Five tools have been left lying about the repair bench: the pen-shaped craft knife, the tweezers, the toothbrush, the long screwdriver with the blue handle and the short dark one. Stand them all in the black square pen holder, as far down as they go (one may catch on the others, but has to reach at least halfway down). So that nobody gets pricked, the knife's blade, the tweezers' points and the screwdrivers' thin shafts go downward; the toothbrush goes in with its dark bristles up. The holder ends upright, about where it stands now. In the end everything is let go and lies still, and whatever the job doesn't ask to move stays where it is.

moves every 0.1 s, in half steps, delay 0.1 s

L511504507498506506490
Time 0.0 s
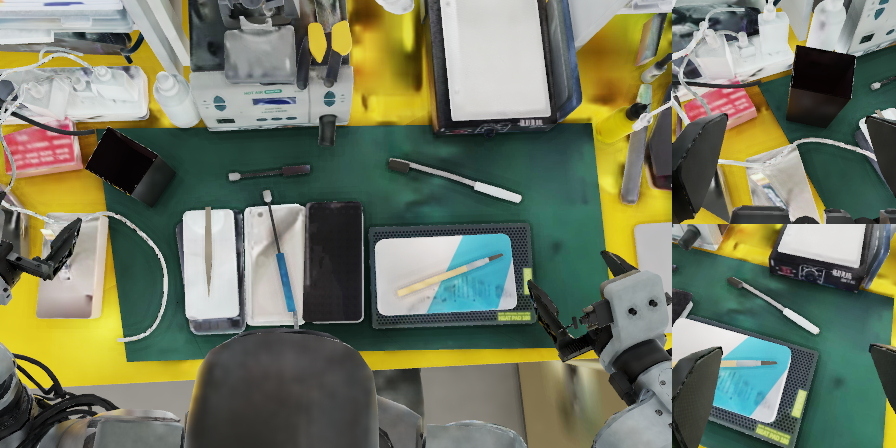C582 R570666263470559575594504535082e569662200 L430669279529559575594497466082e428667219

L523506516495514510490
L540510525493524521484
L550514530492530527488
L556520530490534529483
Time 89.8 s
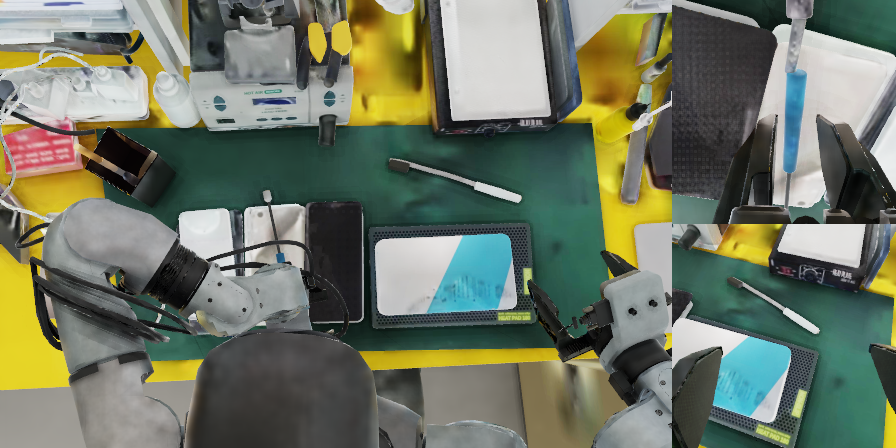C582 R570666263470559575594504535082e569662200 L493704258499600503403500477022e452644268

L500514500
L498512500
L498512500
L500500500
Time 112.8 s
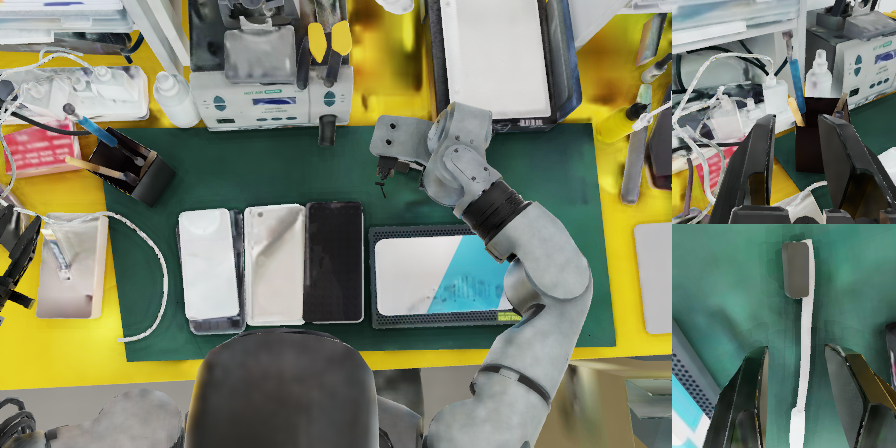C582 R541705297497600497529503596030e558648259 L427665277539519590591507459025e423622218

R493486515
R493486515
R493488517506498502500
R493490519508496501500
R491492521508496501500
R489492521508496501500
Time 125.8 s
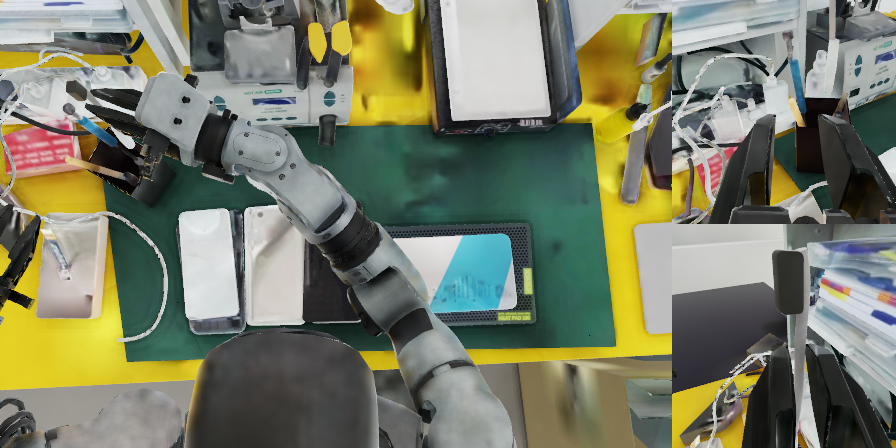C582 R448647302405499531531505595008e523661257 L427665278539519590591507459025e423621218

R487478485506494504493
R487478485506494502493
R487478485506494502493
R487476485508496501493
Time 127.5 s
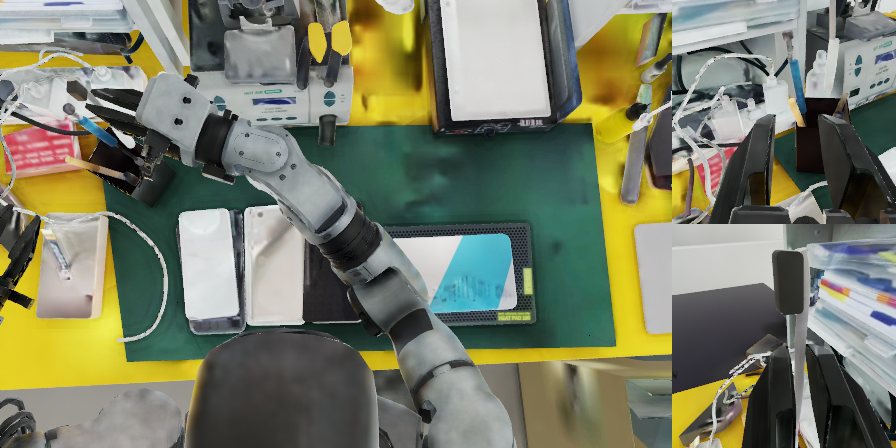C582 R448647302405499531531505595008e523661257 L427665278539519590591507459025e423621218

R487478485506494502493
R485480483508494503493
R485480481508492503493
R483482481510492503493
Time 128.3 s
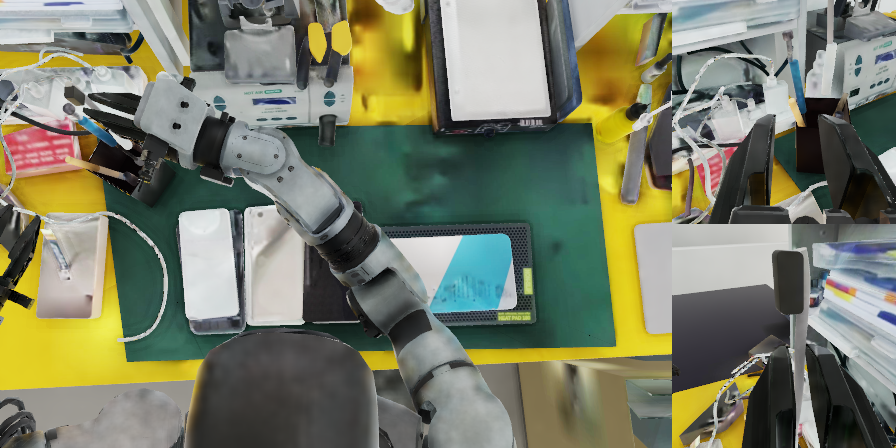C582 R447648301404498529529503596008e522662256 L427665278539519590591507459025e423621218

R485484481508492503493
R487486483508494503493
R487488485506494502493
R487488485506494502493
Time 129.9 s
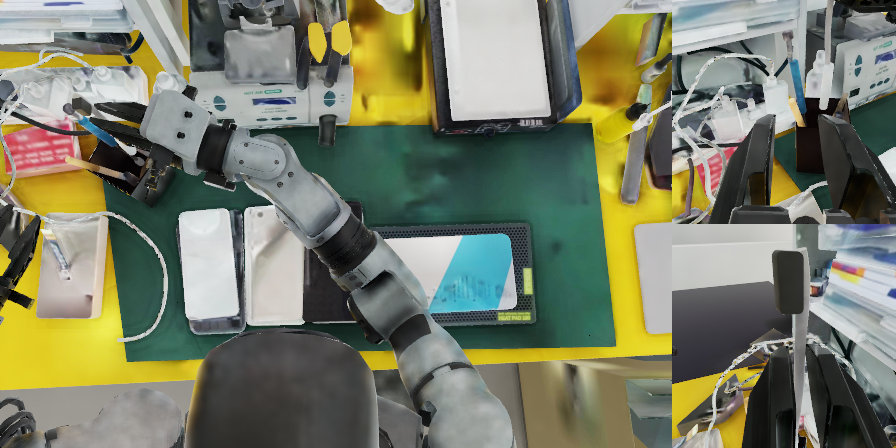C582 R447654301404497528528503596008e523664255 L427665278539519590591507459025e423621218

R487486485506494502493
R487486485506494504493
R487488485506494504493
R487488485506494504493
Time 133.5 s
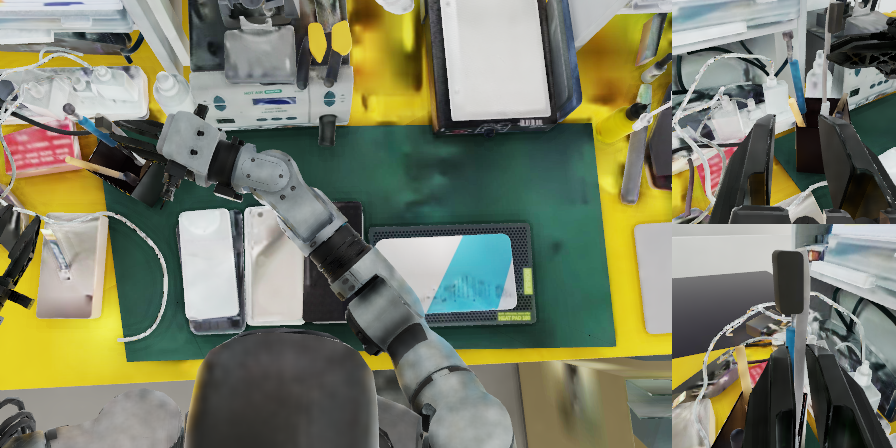C582 R447668301404498529529502596008e522666252 L427665278539519590591507459025e423621218

R483486487506494504493
R485488487506494504493
R485486487506494504493
R483484487506494504493
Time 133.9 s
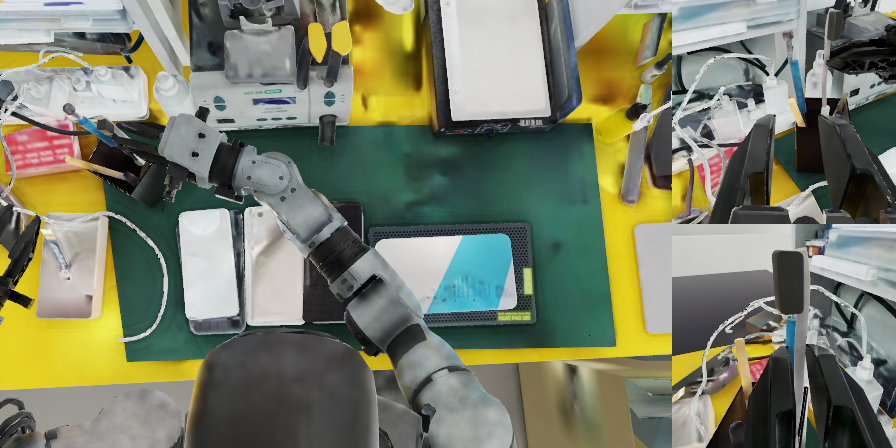C582 R447670301404498529529502596008e522666251 L427665278539519590591507459025e423621218

R483486487506494504493
R485486487506494504493
R485482487508492503493
R483482487506492504493
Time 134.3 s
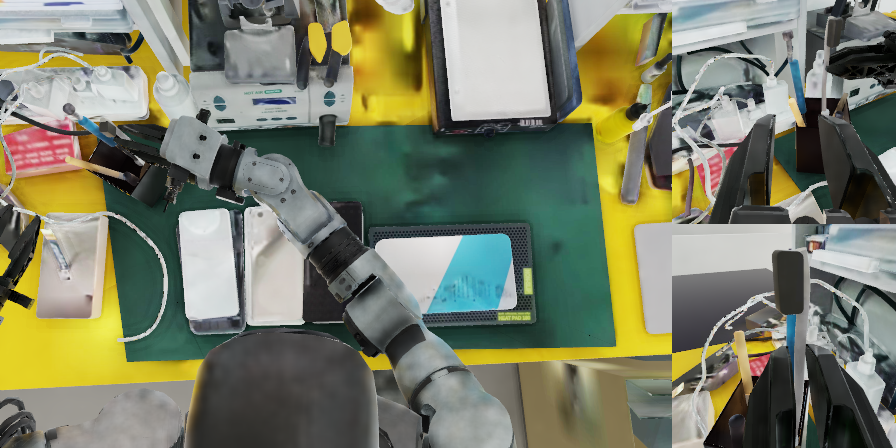C582 R447672301404498529529502596008e521666251 L427665278539519590591507459025e423621218

R483486487506494504493
R483482489506494504493
R485482489508494503493
R485484489506494504493
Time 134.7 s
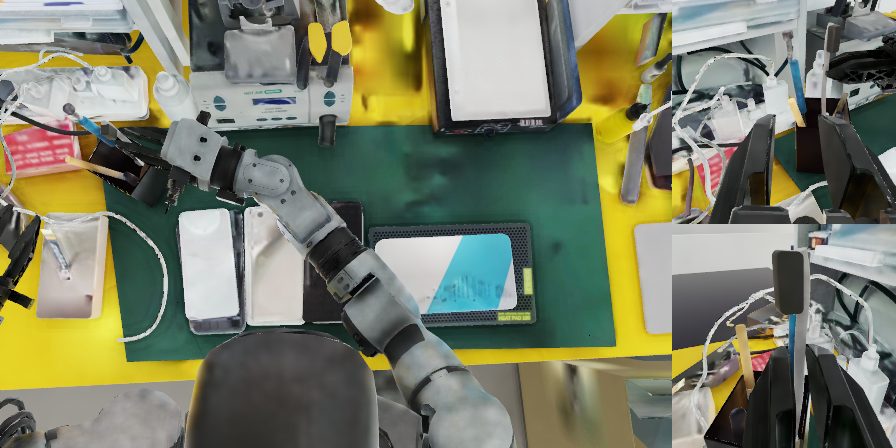C582 R447673300404499528528502596008e521666251 L427665278539519590591507459025e423621218

R483480489508494505493
R483478489506494506516
R485476489506496504516
R485474489506496504512
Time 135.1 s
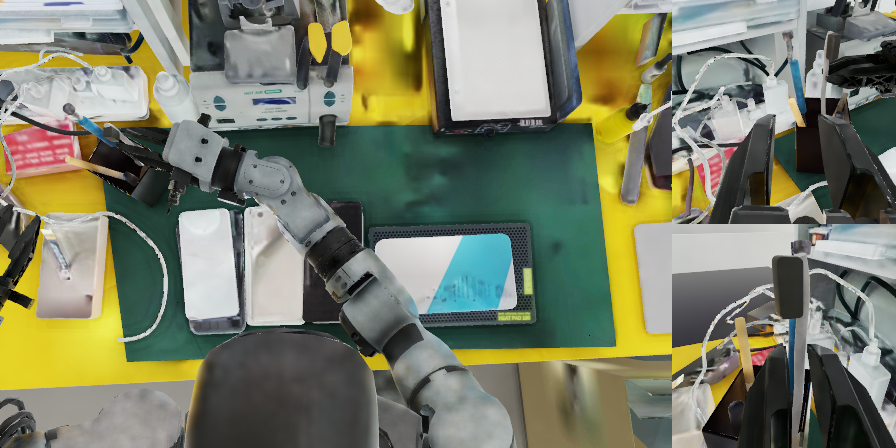C582 R447674300404498528528502596016e521666251 L427665278539519590591507459025e423621218

R483474489506494504500
R485478491506494502500
R485478489506494504500
R485474489506494504500
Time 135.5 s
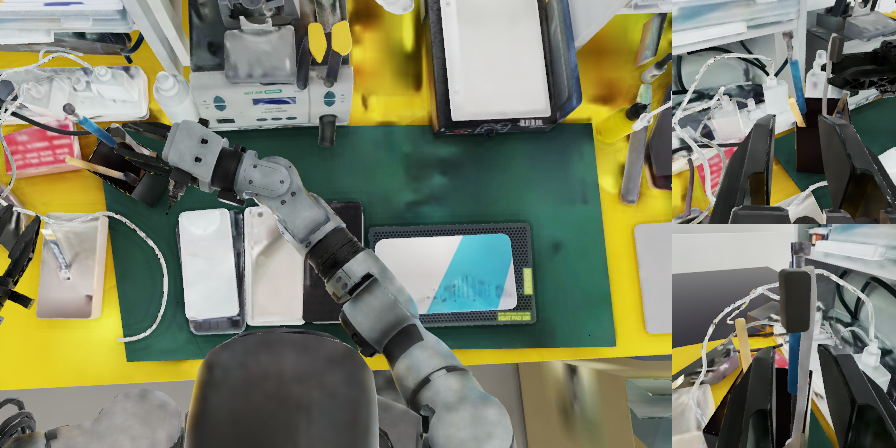C582 R447674300404498528528502596023e521666251 L427665278539519590591507459025e423621218

R485474489506494504500
R483474489506494504500
R485476489506494504500
R485478489506494504500
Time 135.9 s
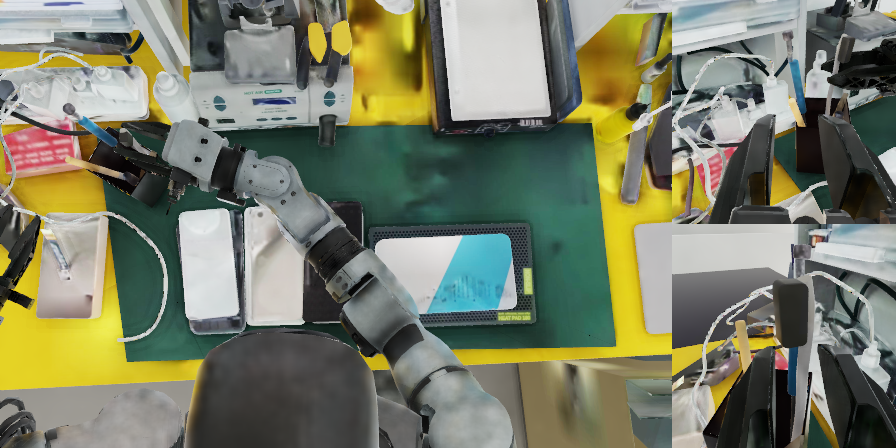C582 R447674300404498528528502596023e521666251 L427665278539519590591507459025e423621218

R485476489506494504500
R485476491506496504500
R485476491506496504500
R485476489506494504500
R485476489506494504500
R485476489506494504500
R485476489506494504500
R485476489506494504500
R485476491506496504500
R485476491506496504500
R485476489506494504500
R485476489506494504500
R485476489506494504500
R485476489506494504500
R485476491506494504500
R485476491506494504500
R485476491506496504500
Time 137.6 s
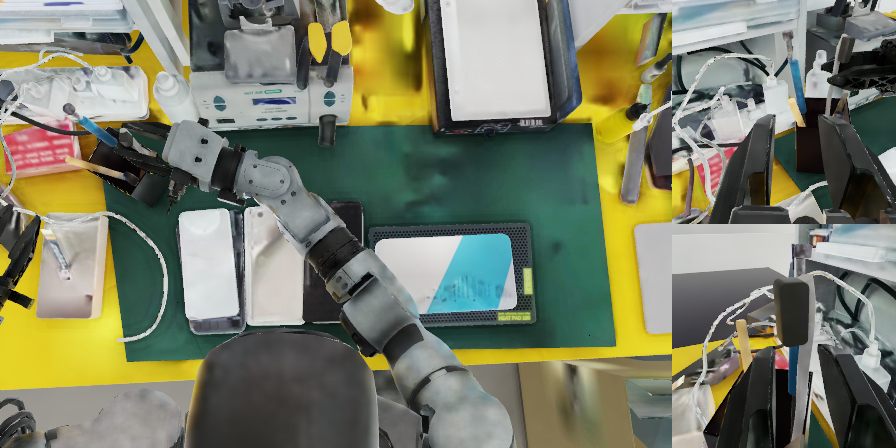C582 R447674300404498528528502596023e521666251 L427665278539519590591507459025e423621218

R485474489506496504500
R485474489506496504500
R483478489506494504500
R485480491506494504500
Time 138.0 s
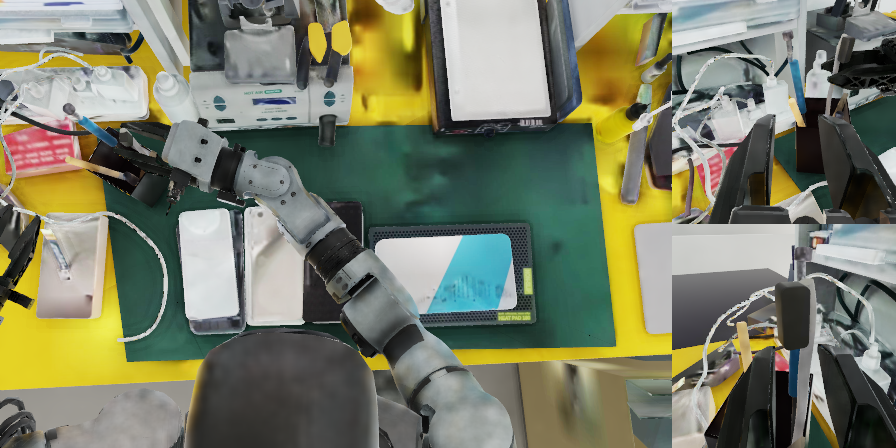C582 R447674300404498528528502596023e521666251 L427665278539519590591507459025e423621218

R485478491506494504500
R485474489506494504500
R485474489506494504500
R485472489506494504500
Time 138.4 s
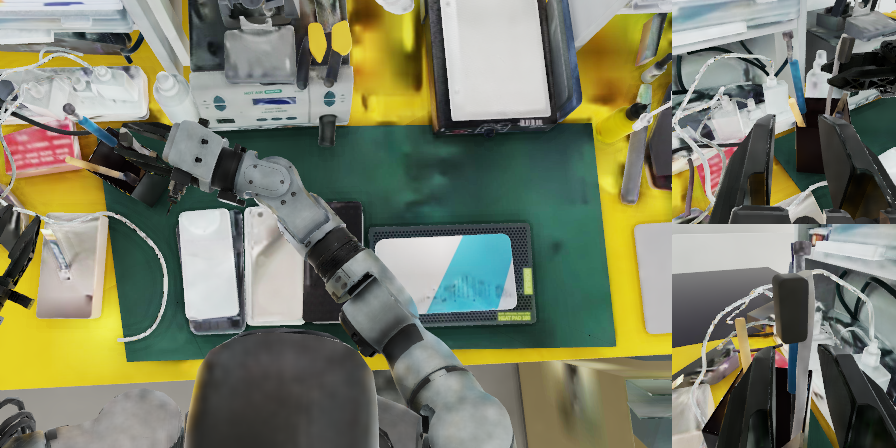C582 R447674300404498528528502596023e521666251 L427665278539519590591507459025e423621218

R485476491506496504500
R485476489506496504500
R485478489506494504500
R485478489506494504500
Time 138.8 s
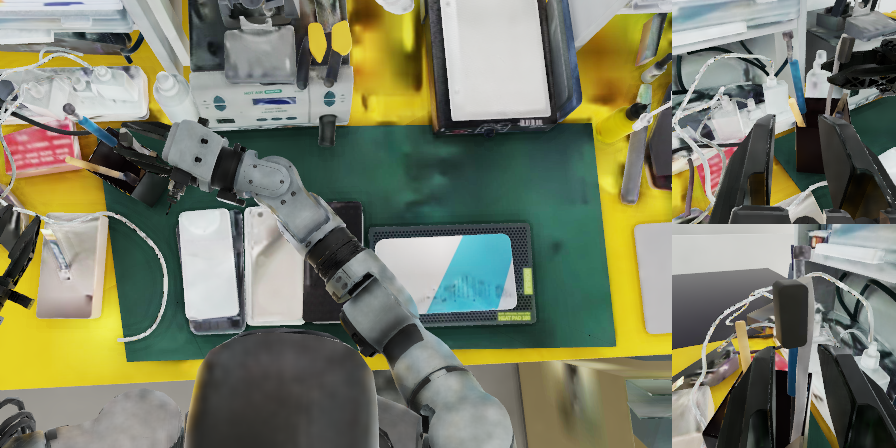C582 R447674300404498528528502596023e521666251 L427665278539519590591507459025e423621218

R485478489506494502500
R485476489506494504500
R483474489506494504500
R483478489506494504500
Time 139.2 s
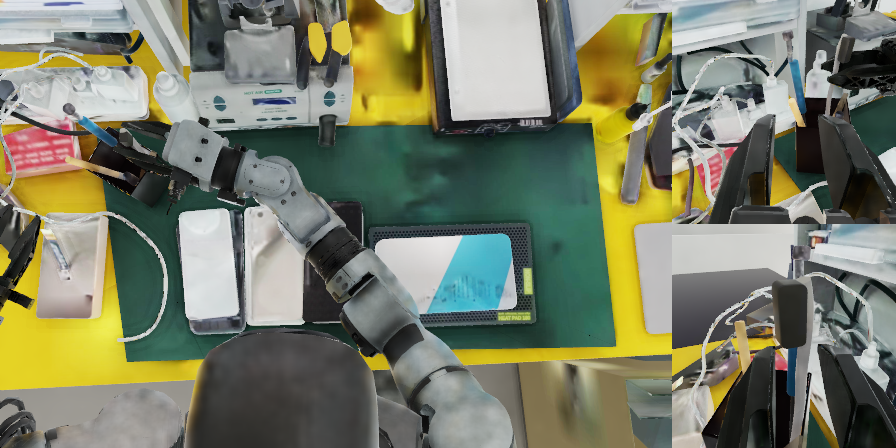C582 R447674300404498528528501596023e521666251 L427665278539519590591507459025e423621218

R483476489506494504500
R483474489506494504500
R485474489506494504500
R485474489506494504500
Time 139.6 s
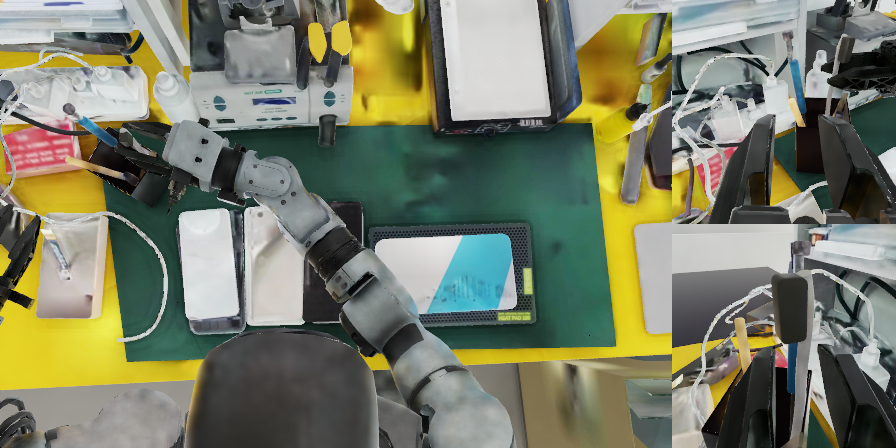C582 R447674300404498528528502596023e521666251 L427665278539519590591507459025e423621218

R495474486506494504507
R509476483506494504507
R509474481506494504500
R506470477506494504507
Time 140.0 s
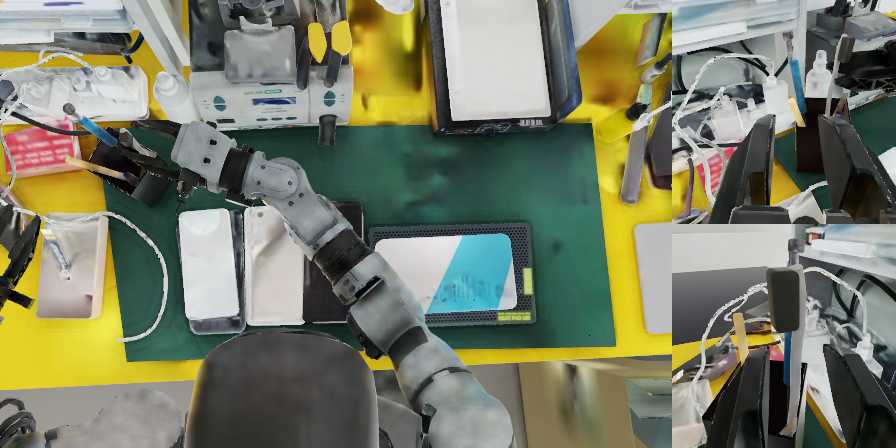C582 R450675300404498529529502596029e523668250 L427665278539519590591507459025e423621218

R508470477506494504507
R514470477506494504500
R512470477506492506500
R512470477506492506500
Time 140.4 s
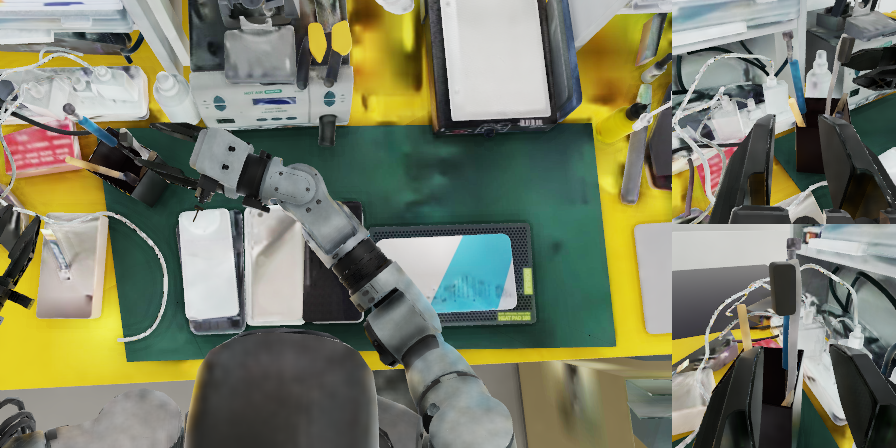C582 R455674298404499529529501596036e528671248 L427665278539519590591507459025e423621218

R512470477504492506500
R512468477504492506500
R511468479504494506500
R509470479504494506500
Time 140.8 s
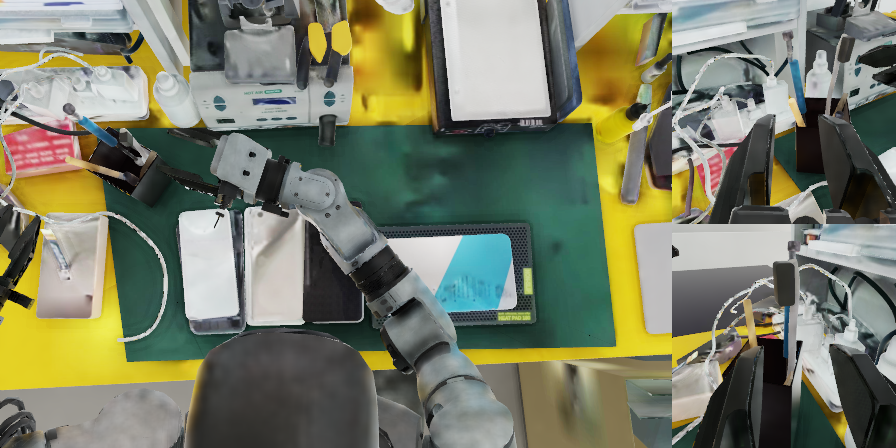C582 R460674297404499529529501596036e533673246 L427665278539519590591507459025e423621218

R507470481506494506500
R505472484504494504500
R503472484504494506500
R503472484504494506500
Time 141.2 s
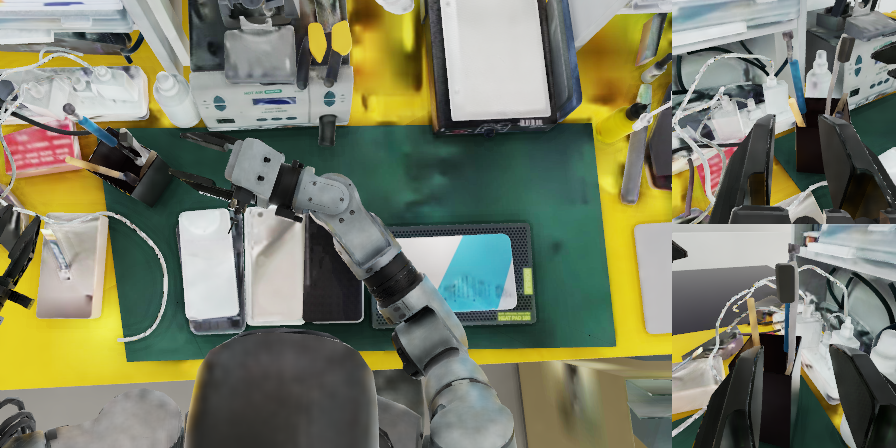C582 R463673295404499529528501596036e536675244 L427665278539519590591507459025e423621218

R503474486504494506500
R497474490504494506500
R497474490504494506500
R497474490504496504500
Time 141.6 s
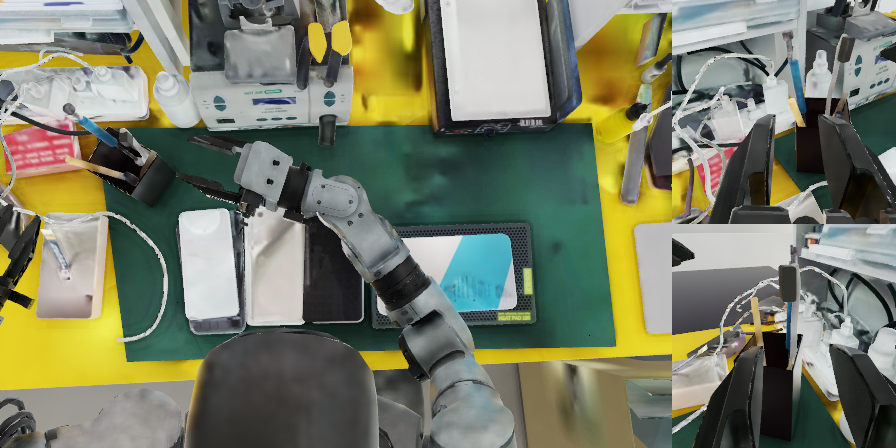C582 R465672294404498528528501596036e538675243 L427665278539519590591507459025e423621218

R499472488504496504500
R497474488504496506500
R497474490504496506500
R497474490504496506500
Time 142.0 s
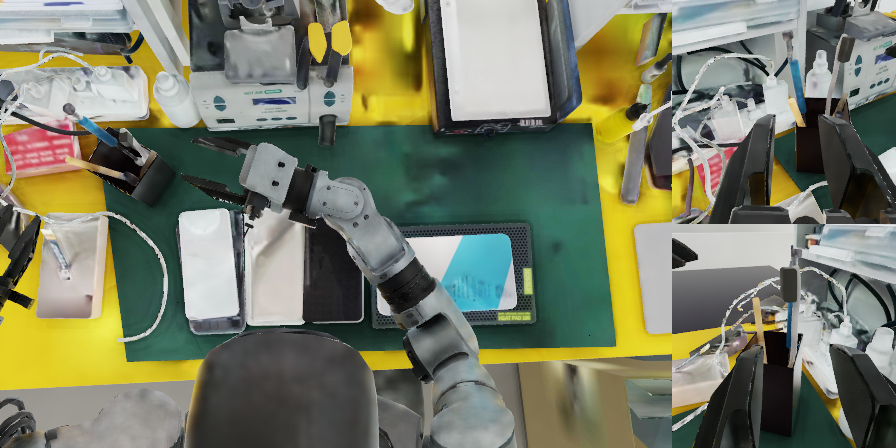C582 R467672294404498528528500596036e539675243 L427665278539519590591507459025e423621218

R497474490504496506500
R497476490502496506500
R497474490502496506500
R499474490504494504500
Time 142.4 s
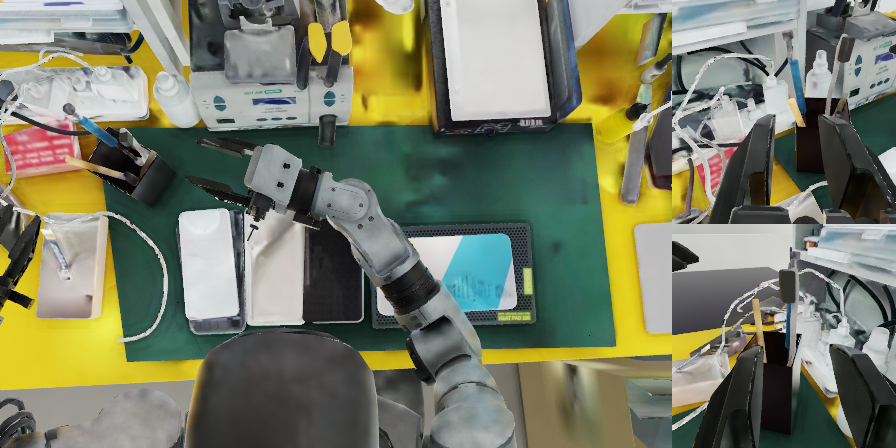C582 R468671293404498528528501596036e540676242 L427665278539519590591507459025e423621218

R497474490504494504500
R497476490504496504500
R497474490504496506500
R495476492504496506500
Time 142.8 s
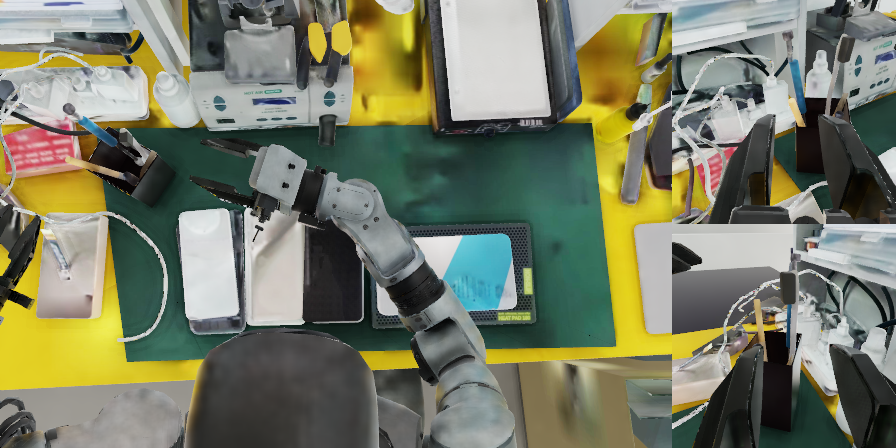C582 R470670293404498528528500596036e541676242 L427665278539519590591507459025e423621218

R493478492502496506500
R491478493502496506500
R491478493504496504500
R491480493504496504500
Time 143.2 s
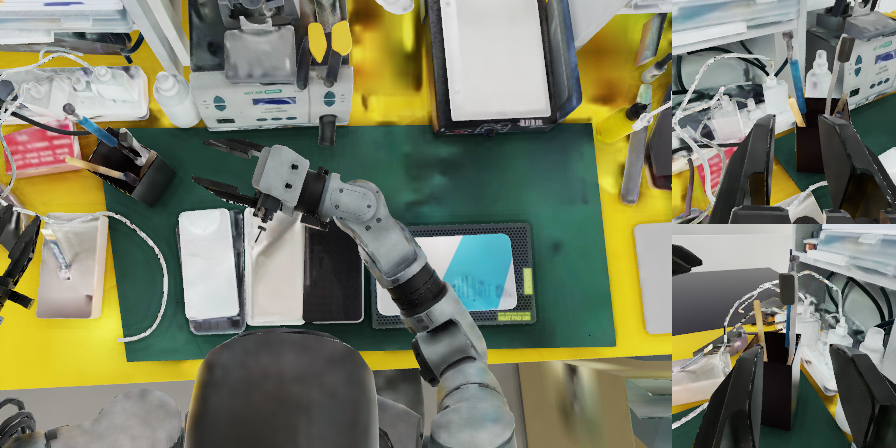C582 R470670293404498528528501596036e541676241 L427665278539519590591507459025e423621218

R489480493504494504500
R489480493504494506500
R489480493504496506500e488502501
R489478493504496506500
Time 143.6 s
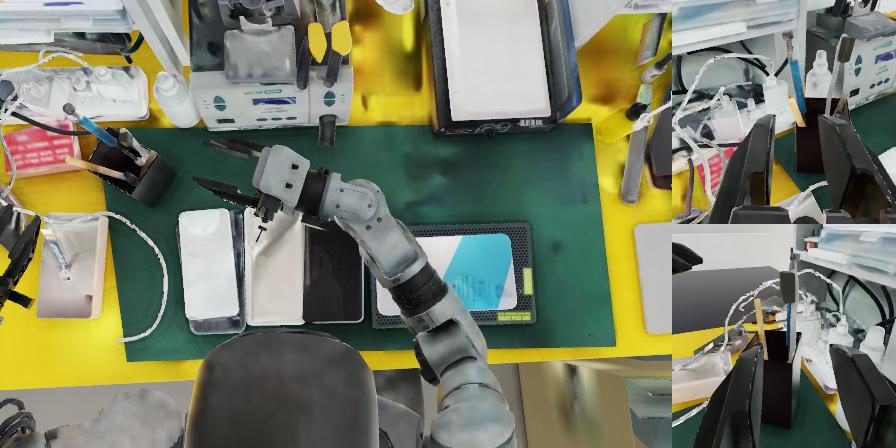C582 R470670293404498528528501596036e541676241 L427665278539519590591507459025e423621218

R489478493504496504500
R492480495504496502500
R489480493506496504500
R489480493506496504500
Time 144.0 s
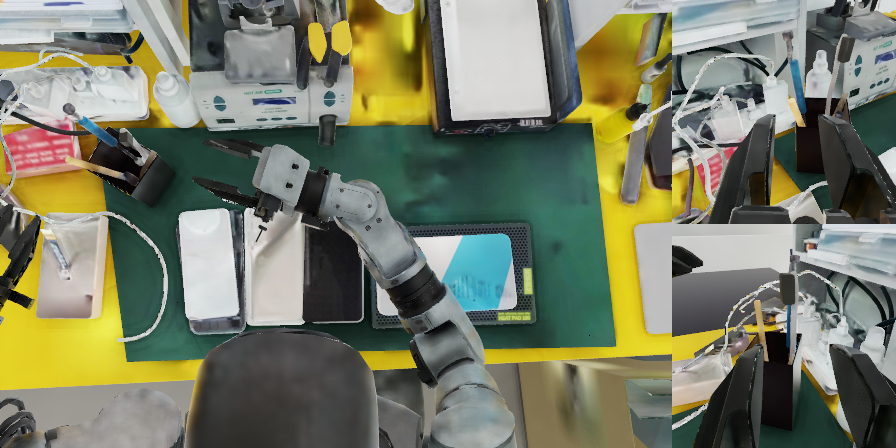C582 R470670293404498528528502596036e541676241 L427665278539519590591507459025e423621218

R489478493506496504500
R489480493504496504500
R489480493504496504500
R489480493504496504500
R489480493504496504500
R489480493504496504500
R489480493504494504500
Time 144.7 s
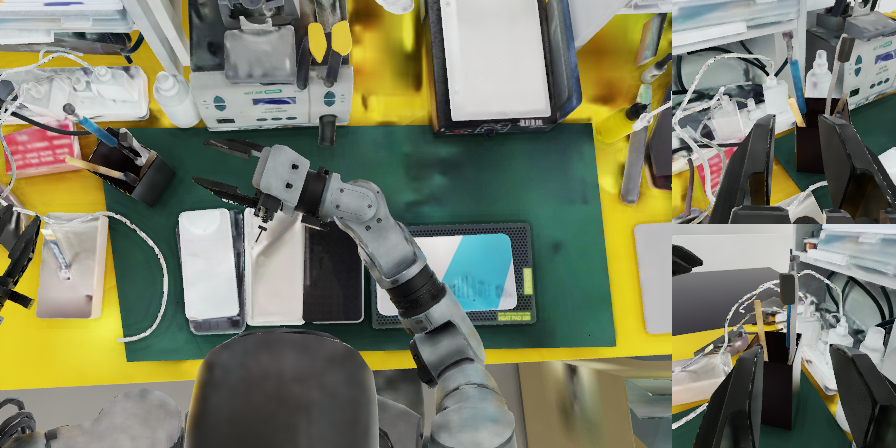C582 R470670293404498528528501596036e541676241 L427665278539519590591507459025e423621218

R489480493506494504500
R492484495504496504500
R492484495
R492486495
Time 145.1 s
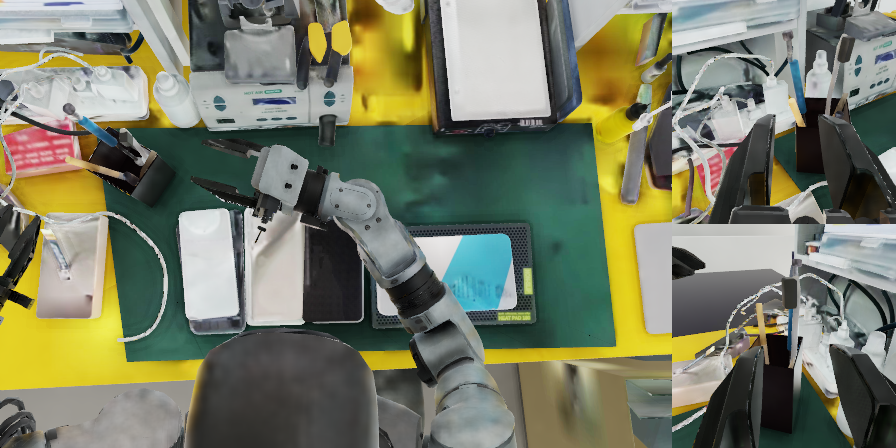C582 R470669293404497527527501596036e541676241 L427665278539519590591507459025e423621218

R492486495
R492486495
R492486495
R492486495
R492486495
R494488494
R496492496
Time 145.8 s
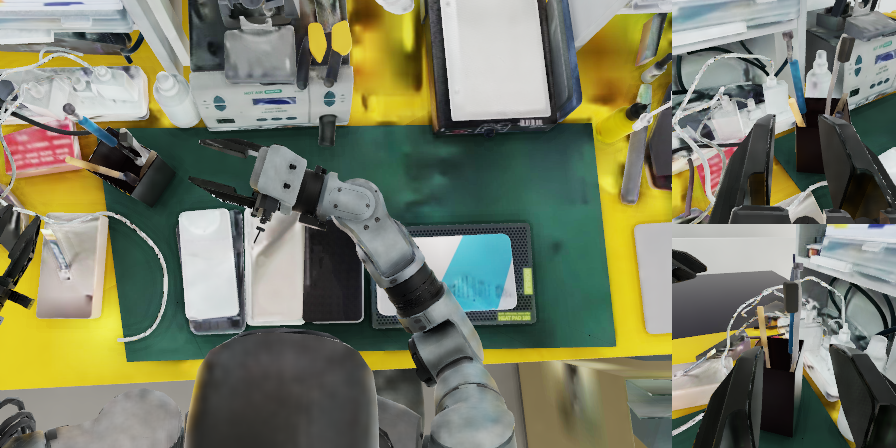C582 R469668292404497527527500596036e540676241 L427665278539519590591507459025e423621218

R498496498
R498496498
hold
hold
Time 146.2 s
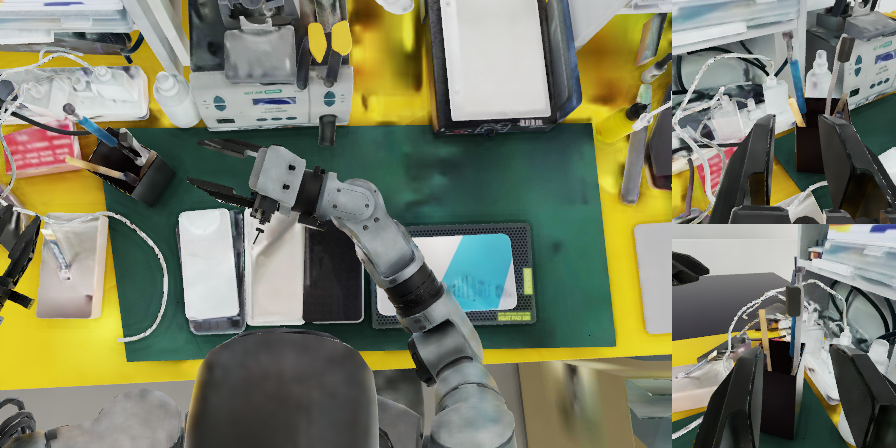C582 R469668292404496526526500596036e540676242 L427665278539519590591507459025e423621218

done
